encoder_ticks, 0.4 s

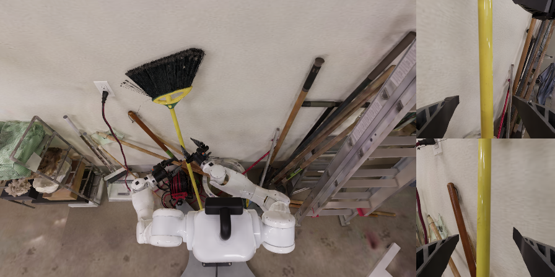R joints -59 -73 24 -99 40 8 -25, 471 179 932, 74 67 -7, 66 -74 -8, 70. L joints 90 -63 -101 -57 -32 -8 -77, 428 262 762, 63 -78 -2, -74 -61 28, 69. Camera -116 38 2053, 49 2 -87, 3 -100 -1
1372,1214,2318,923,2506,2134,1758,70,3071,1334,899,1401,1688,1952,1176,69

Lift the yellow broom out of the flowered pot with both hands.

1350,1251,2316,869,2504,2138,1748,70,3106,1378,930,1399,1633,1938,1187,70
